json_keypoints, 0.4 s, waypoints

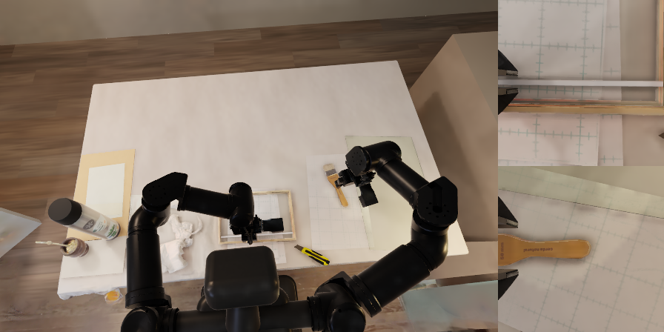R 429 -429 89, 8 1 -100, -20 98 -1, 43. L 265 -37 26, 0 -9 -100, -100 2 0, 13. Camera 63 -27 1184, 40 -2 -92, -8 -100 -1
{"right": {"points": [420.1, -429.6, 208.4, 435.4, -459.7, 89.1, 422.7, -398.1, 88.5]}, "left": {"points": [264.2, -26.8, 145.2, 248.2, -36.7, 25.6, 280.9, -37.4, 25.7]}}

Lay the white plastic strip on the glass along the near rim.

{"right": {"points": [420.4, -429.8, 208.6, 435.8, -460.5, 89.2, 422.9, -397.7, 88.6]}, "left": {"points": [263.0, -27.6, 147.4, 247.0, -37.5, 27.8, 279.0, -38.2, 27.9]}}
